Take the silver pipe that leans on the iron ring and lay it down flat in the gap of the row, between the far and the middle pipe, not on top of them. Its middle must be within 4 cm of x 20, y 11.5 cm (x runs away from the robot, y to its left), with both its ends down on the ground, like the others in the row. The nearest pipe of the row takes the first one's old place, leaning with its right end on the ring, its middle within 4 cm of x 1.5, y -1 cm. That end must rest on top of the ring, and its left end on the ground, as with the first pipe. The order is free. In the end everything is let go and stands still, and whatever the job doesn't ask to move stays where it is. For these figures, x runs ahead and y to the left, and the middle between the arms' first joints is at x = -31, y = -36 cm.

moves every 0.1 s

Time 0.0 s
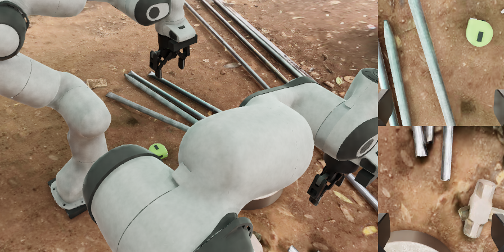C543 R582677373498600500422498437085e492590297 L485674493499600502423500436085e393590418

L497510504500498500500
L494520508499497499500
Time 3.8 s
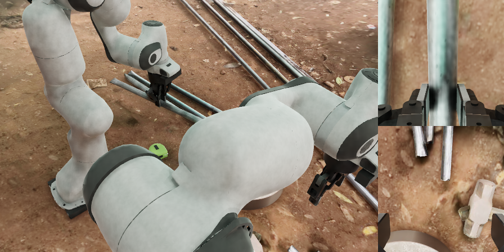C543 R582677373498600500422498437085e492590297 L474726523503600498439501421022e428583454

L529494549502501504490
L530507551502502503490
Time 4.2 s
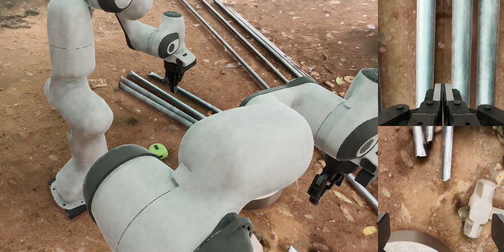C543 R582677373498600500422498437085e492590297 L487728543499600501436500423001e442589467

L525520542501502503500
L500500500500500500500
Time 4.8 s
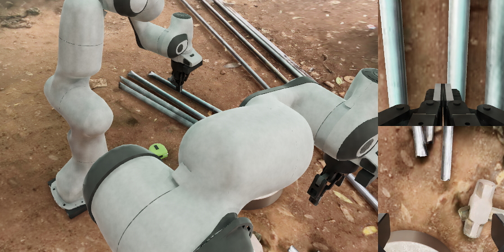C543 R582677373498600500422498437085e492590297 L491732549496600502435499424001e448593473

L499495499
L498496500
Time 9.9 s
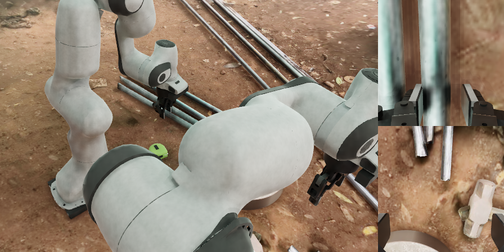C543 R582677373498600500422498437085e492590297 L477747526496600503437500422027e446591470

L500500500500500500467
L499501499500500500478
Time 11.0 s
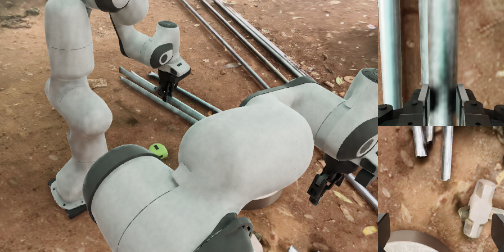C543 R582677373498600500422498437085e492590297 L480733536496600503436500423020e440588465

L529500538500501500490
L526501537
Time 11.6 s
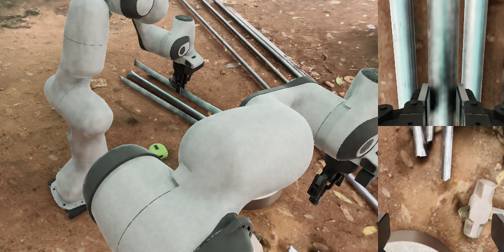C543 R582677373498600500422498437085e492590297 L492736554496600503435499424020e451596476

L503498504
L502497500
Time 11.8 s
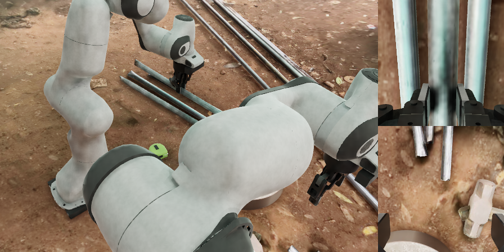C543 R582677373498600500422498437085e492590297 L492736554496600503435499424020e452597477

L502497500
L501497501
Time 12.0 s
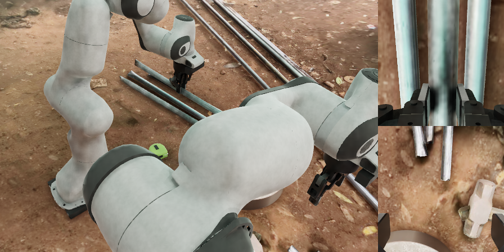C543 R582677373498600500422498437085e492590297 L492736554496600503435499424020e452597476

L501497501
L501498501
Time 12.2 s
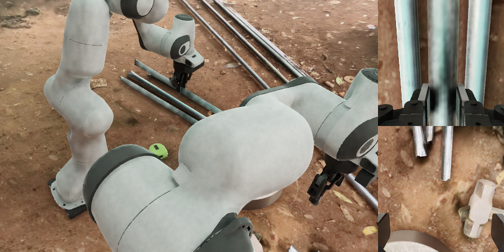C543 R582677373498600500422498437085e492590297 L493736554496600503435499424020e451596476

hold
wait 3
L501509500
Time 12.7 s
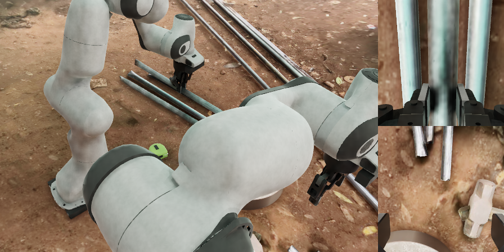C543 R582677373498600500422498437085e492590297 L493736554496600502435499424020e452597477

L501517501
L501522501
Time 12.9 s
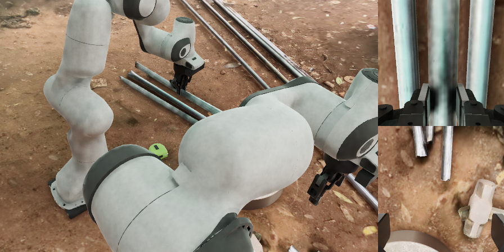C543 R582677373498600500422498437085e492590297 L493740554496600502435499424020e453598478

L501520502
L501513501
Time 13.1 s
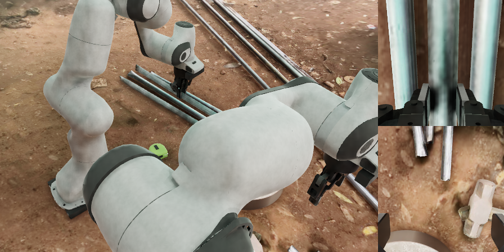C543 R582677373498600500422498437085e492590297 L493744554496600502435499424020e455600480

L501510501
L500505501
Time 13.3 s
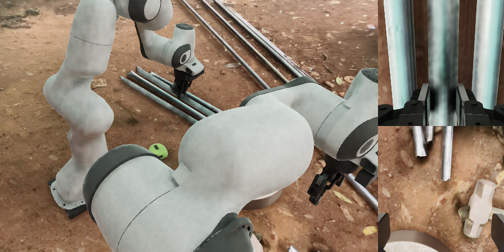C543 R582677373498600500422498437085e492590297 L493745554496600502435499424020e455601481

hold
hold
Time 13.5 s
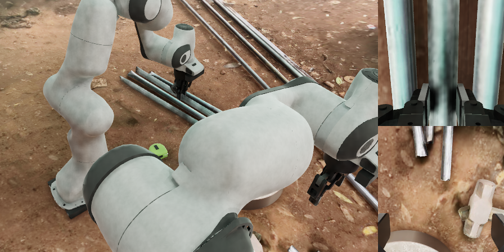C543 R582677373498600500422498437085e492590297 L493746554496600502435499424020e455601481

hold
hold
L500500500501500500514
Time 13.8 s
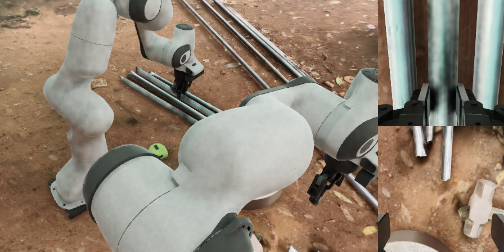C543 R582677373498600500422498437085e492590297 L493745554496600502435499424020e455601481

L500500500501500500508
L500500500500500500508
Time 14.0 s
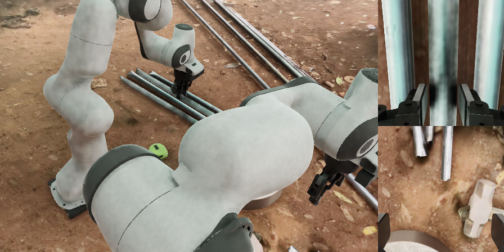C543 R582677373498600500422498437085e492590297 L493745554497600503435500424027e455601481

hold
L499493500
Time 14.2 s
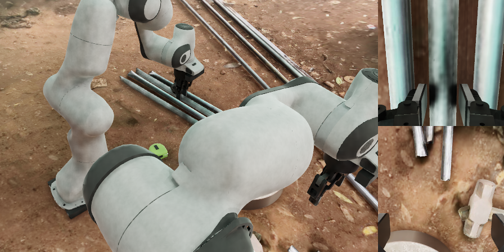C543 R582677373498600500422498437085e492590297 L493745554497600503435500424028e455601481

L500484500
L494472498
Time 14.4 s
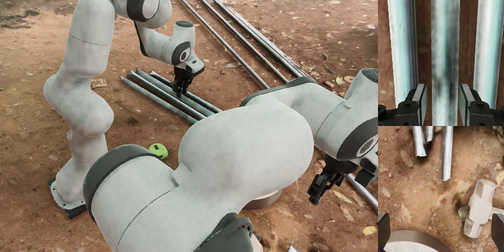C543 R582677373498600500422498437085e492590297 L493743555497600503435500424028e454600480

L488466495
L470481489
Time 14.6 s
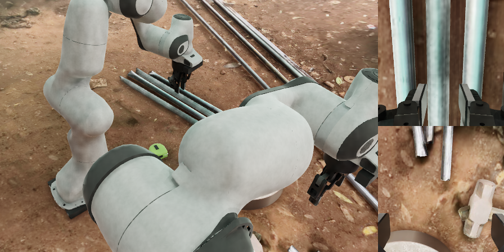C543 R582677373498600500422498437085e492590297 L490734554497600503435500424028e449595476

L458496485
L453508484501500500506
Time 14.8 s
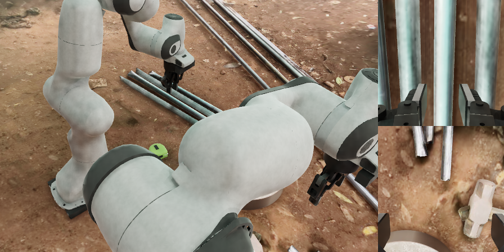C543 R582677373498600500422498437085e492590297 L480735550496600502435499424029e445593473

L459506487501500499506
L473502490500500500506
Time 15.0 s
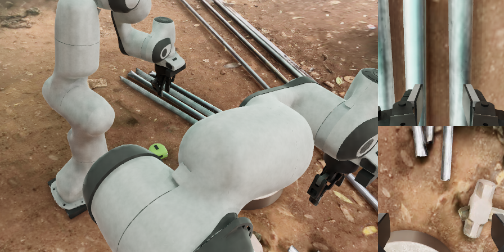C543 R582677373498600500422498437085e492590297 L474736548496600503435500424034e443591472

L480502493
L492501497
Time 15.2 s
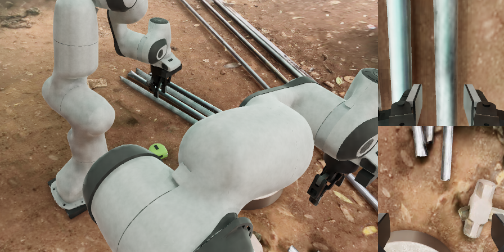C543 R582677373498600500422498437085e492590297 L470736547496600503435499424036e441591472

L497500498
hold
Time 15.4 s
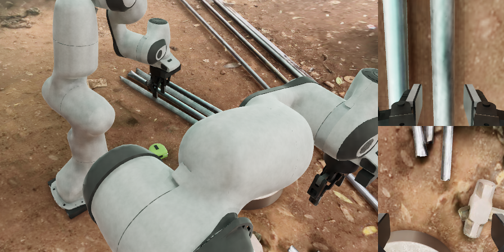C543 R582677373498600500422498437085e492590297 L469736547496600503435500424036e441590471

hold
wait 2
L500509500500499500500
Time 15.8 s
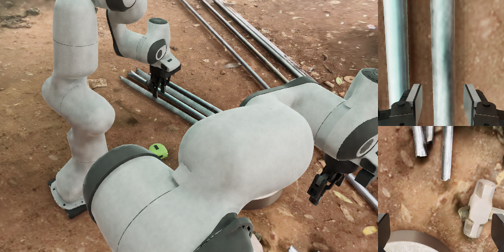C543 R582677373498600500422498437085e492590297 L469736547496600503435500424036e441590471

L500517500
L501523500
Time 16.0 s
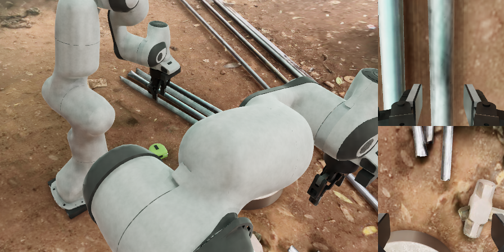C543 R582677373498600500422498437085e492590297 L469739546496600503436499423036e442591473

L501520501
L501513502
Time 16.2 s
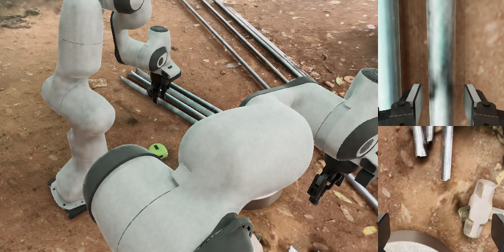C543 R582677373498600500422498437085e492590297 L469744546496600503436499423036e445594476

L500509502
L501506501500499499464
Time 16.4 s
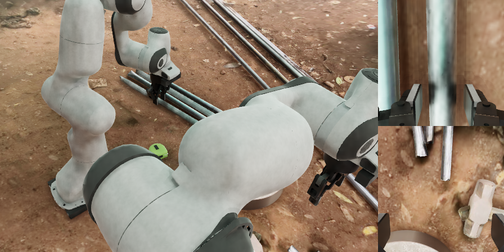C543 R582677373498600500422498437085e492590297 L469745546496600503436499423034e446595477

L501503501500499499464
L501501501500500500467
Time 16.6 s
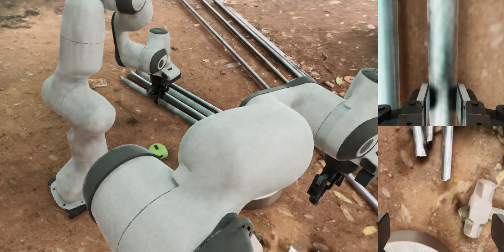C543 R582677373498600500422498437085e492590297 L469746546496600503436500423023e446595478

L500500501500500500477
L500501501500500500479
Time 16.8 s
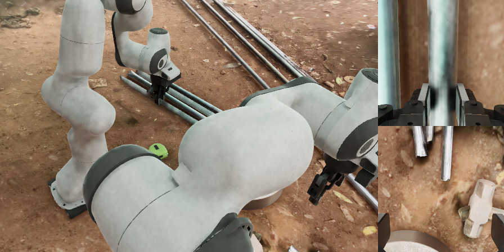C543 R582677373498600500422498437085e492590297 L469746546496600503436500423020e446595478

L500501501500500500479
L500489500500500500479
L500477499
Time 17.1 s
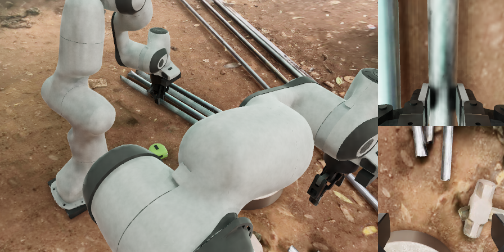C543 R582677373498600500422498437085e492590297 L469744546496600503436500423020e445594476

L503461486499499498490
L504454474498499497490
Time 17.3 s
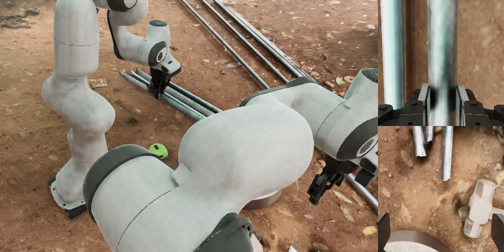C543 R582677373498600500422498437085e492590297 L470736543498600502437500423020e440590470

L506469456498500497490
L508484448498499497490
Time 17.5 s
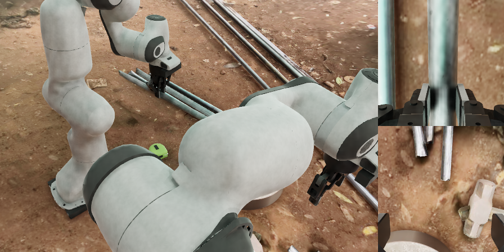C543 R582677373498600500422498437085e492590297 L471730534500600500437500422020e434586462

L510495441498499497490
L512493443498499496490
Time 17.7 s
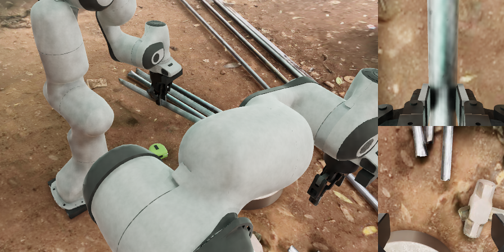C543 R582677373498600500422498437085e492590297 L474729522502600498437500422020e430584455

L510494447498499496490
L509499448497499496490
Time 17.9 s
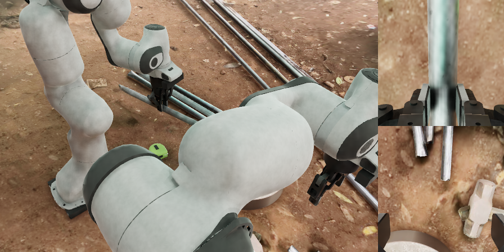C543 R582677373498600500422498437085e492590297 L475728514504600497438500422020e426582451

L508509460498499498490
L507515471
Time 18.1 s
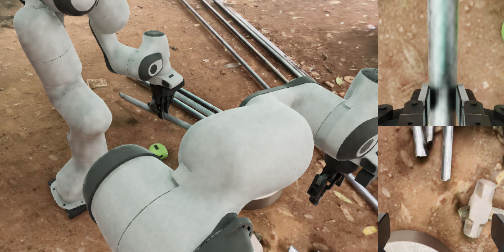C543 R582677373498600500422498437085e492590297 L477730503506600494438499421020e425582448

L504520486
L503521492
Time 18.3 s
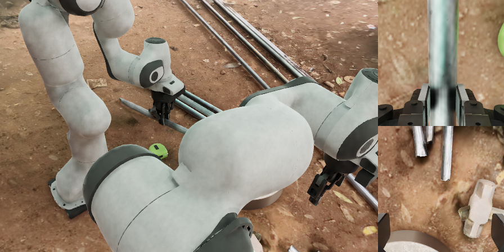C543 R582677373498600500422498437085e492590297 L477735500505600495438499421020e428583450

L502516498
L502511500
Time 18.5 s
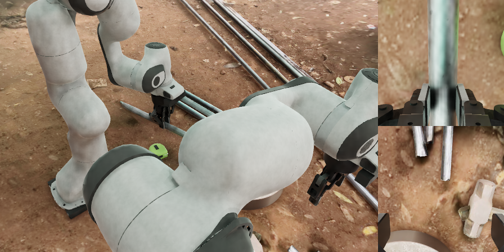C543 R582677373498600500422498437085e492590297 L478738500505600495438499421020e432583453

L501504501
hold
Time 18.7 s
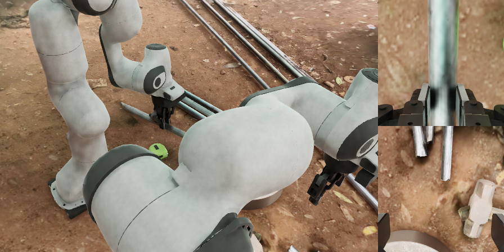C543 R582677373498600500422498437085e492590297 L478739500506600495438499421020e433584454

hold
hold
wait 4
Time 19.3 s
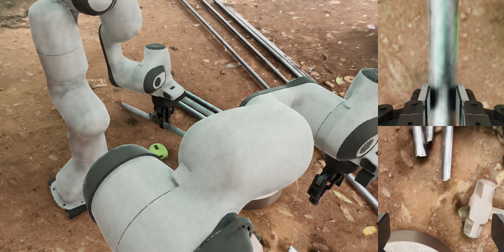C543 R582677373498600500422498437085e492590297 L478739500506600495438500421020e433584454

L500500500500500499524
L500500500500500499524
